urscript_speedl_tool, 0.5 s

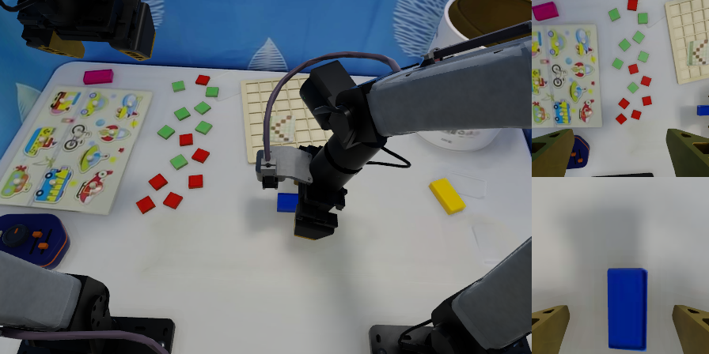R 41 523 297, -39 92 -1, 5 3 100, 81. L -203 290 386, 4 95 32, 99 0 -11, 73. Camera 539, -2 83 55, 100 3 0

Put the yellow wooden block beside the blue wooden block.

speedl(in_tool([0.014, 0.004, -0.078, -0.01, -0.05, -0.05]), a=5) # right
rq_move(32) # right
speedl(in_tool([0.024, 0.105, 0.103, 0.00, -0.25, 0.03]), a=5) # left
rq_move(60) # left
